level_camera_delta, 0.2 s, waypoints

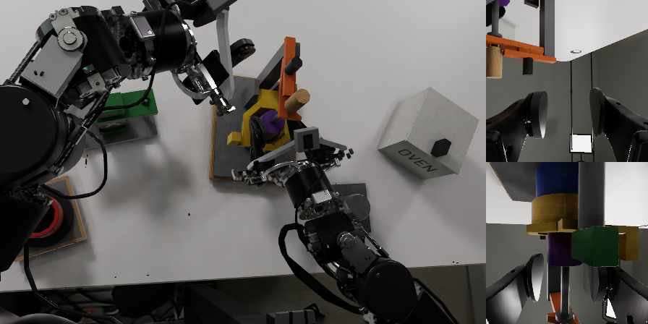R 196 590 175, -20 38 91, -98 1 -22, 51. L 101 444 236, 74 46 49, -54 -1 84, 45. Camera 707, 24 95 18, 97 -25 0

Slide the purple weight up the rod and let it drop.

R500513499499501500498 L500500500500500500501
